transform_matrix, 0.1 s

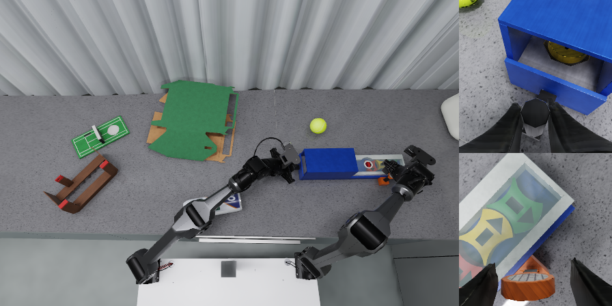R 295 -637 83, 26 -27 -93, -72 -70 0, 57. L 356 -258 64, 31 -67 -68, -91 -41 -1, 19. Camera -1 -4 1056, 38 -1 -92, -3 -100 0
right matrix: 0.648 -0.715 0.261 0.295 -0.663 -0.699 -0.269 -0.637 0.375 0.001 -0.927 0.083; gripper: 0.057
left matrix: 0.276 -0.911 0.306 0.356 -0.620 -0.412 -0.667 -0.258 0.734 -0.006 -0.679 0.064; gripper: 0.019

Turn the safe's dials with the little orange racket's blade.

right matrix: 0.655 -0.709 0.262 0.297 -0.656 -0.705 -0.269 -0.634 0.375 0.004 -0.927 0.085; gripper: 0.056
left matrix: 0.263 -0.911 0.317 0.356 -0.614 -0.412 -0.674 -0.259 0.744 -0.017 -0.668 0.070; gripper: 0.000
